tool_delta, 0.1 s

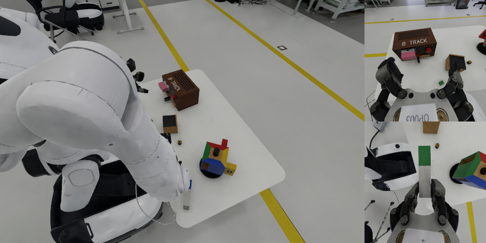R -55 656 310, -8 80 60, 99 -1 15, 28. L -200 645 782, 91 29 28, 29 0 -96, 120. Camera 865, 0 78 62, 100 0 0

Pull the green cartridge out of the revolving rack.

R520488519504499495484 L500500500
